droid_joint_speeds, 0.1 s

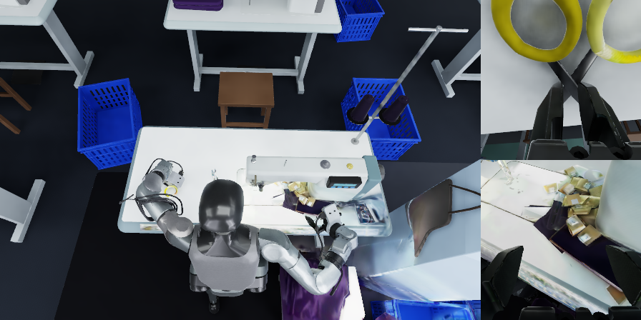R joints 23 -47 -39 4 31 10 71, 168 -338 112, 68 44 -59, 49 -87 -7, 82. L joints -90 64 -120 30 -11 4 -47, 301 326 20, 6 30 -95, -97 25 1, 14. Camera -170 -38 1148, 47 1 -88, 7 -100 2

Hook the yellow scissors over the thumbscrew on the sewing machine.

[0.00, 0.00, 0.00, 0.00, 0.00, 0.00, 0.00, 0.00, -0.12, 0.10, -0.01, -0.14, 0.03, 0.02, -0.07, 1.00]
